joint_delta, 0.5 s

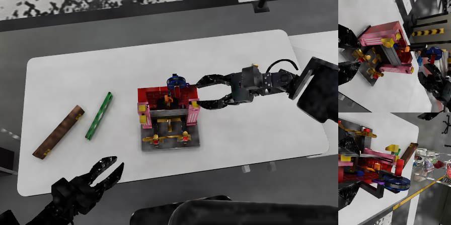R joints -35 -62 56 -106 -29 4 35, 441 -100 242, 26 82 -52, 96 -15 25, 42. L joints -3 91 -67 -125 42 -25 8, 279 189 210, 57 -69 -46, -77 -64 0, 22. Camera 141 58 925, 35 -7 -93, -19 -98 0

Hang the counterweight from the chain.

R566432530332674551278511 L500500500500500500500501
